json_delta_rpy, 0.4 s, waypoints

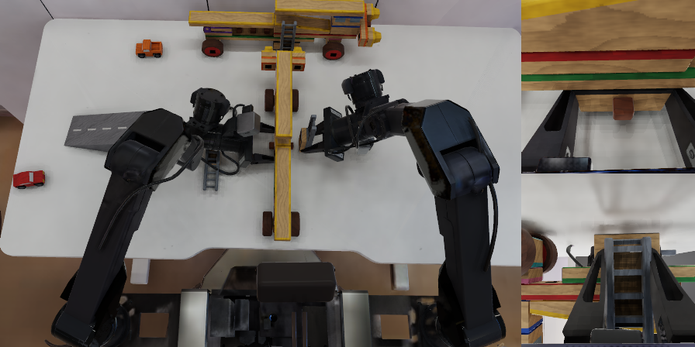R 379 -68 40, 1 73 -68, -100 1 -1, 31. L 377 -6 27, -1 -95 -32, -100 1 0, 63. Camera -1 33 954, 32 0 -95, 0 -100 0

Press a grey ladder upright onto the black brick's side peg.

{"right": {"position": {"x": -1.2, "y": 6.6, "z": -9.6}, "rotation": {"roll": -0.3, "pitch": 0.2, "yaw": 0.0}, "grip": 0.00}, "left": {"grip": 0.23}}
